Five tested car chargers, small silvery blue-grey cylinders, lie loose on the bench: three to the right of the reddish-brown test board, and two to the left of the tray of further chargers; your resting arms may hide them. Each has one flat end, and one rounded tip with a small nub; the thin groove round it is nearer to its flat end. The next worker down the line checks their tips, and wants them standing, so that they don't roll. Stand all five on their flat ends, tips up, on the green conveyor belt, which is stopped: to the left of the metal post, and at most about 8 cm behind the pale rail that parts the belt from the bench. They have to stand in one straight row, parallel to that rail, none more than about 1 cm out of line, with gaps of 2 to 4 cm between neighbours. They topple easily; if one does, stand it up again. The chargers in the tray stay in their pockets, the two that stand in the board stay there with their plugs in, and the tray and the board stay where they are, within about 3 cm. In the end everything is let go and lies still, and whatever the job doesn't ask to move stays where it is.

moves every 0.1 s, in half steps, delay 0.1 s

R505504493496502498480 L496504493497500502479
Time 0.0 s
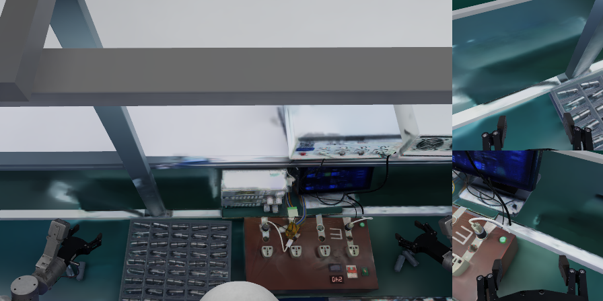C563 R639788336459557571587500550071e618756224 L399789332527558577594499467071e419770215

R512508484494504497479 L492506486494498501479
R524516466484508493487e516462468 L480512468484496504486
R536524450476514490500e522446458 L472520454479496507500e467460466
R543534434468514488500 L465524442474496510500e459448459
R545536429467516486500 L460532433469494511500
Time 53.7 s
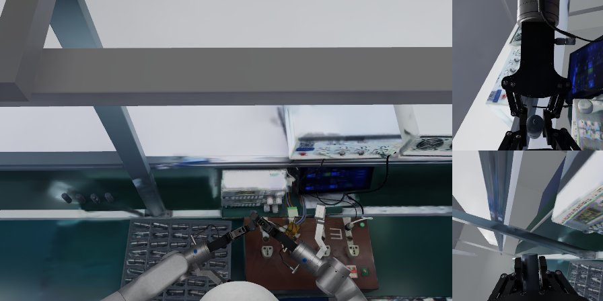C563 R520763339422494562518593531021e610765227 L522765331585463538527591530021e409767257

R499500498500500500520 L498500501
R499500498500500500520
R509500495500500500515 L497504486
R519498489 L496510472
R541494479 L474524462493504499490
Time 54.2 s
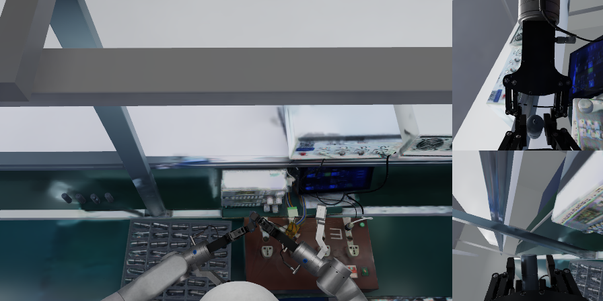C563 R522763339422494562518593532040e611764225 L522765330585463538527591531021e407766256

R557492470 L448532461487506498490
R577498457498498501500 L414546478476508498490
R593500445 L390556493467512498490
R603512442496500500500 L378562512463504500490
R603516442495498503500 L377560519459498500490e463458468
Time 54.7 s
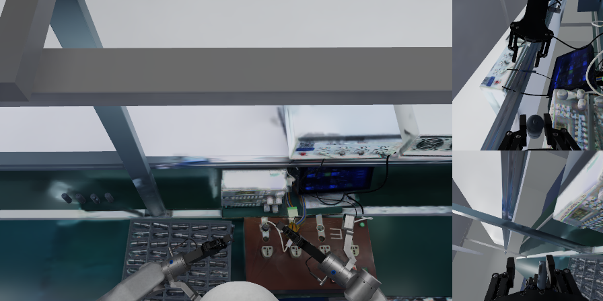C563 R540759329422491561515593533040e618750215 L503775324586468538531595509021e398758250

R600522453 L383558520457490497490e471464466
R592522464 L384556526457482497490
R575518474 L391554527457478492490
R561514482498500497500 L393550530457472490490
R540510489 L401550528455466486490
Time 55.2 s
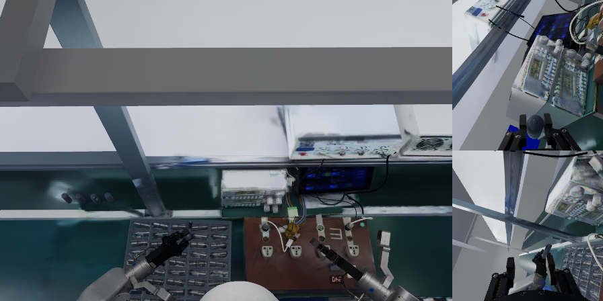C563 R562762319421491561514594532040e619739205 L473788332578481560539589477021e391747243

R525508495e498500497 L404546529454464484490
R511504499 L413542529458464482490
R505500502 L416538531459462480490e491480480
L421536531458460478490e494484481
L422532533459458477490
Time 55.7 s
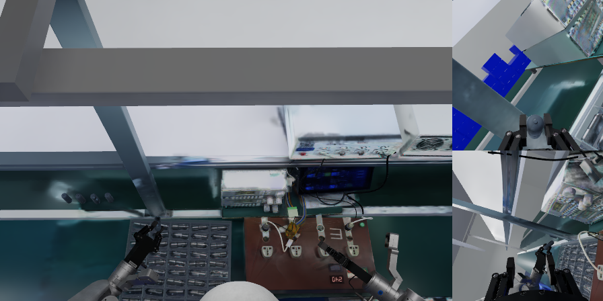C563 R567763318421492560515594532040e619738204 L448799341549501587565566463021e387741239

L427530537460460474490
L427526541461460472490
L428520548464460472490
L431518553464460472490
L434514562465460471490
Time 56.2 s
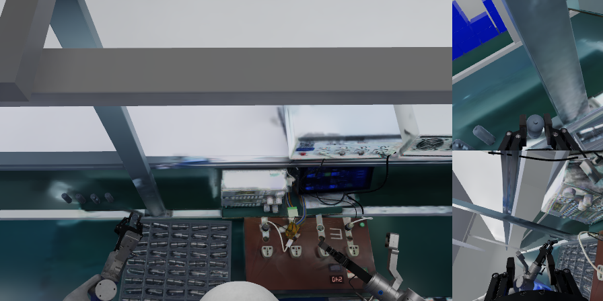C563 R567763318421492560515594532040e619738204 L429807350518526595589536473021e386737239

L435510569467462470490
L445510577472464470490
L449510584474466474490
L470524570483476482490e534564536
L485534555493486488490e538562531
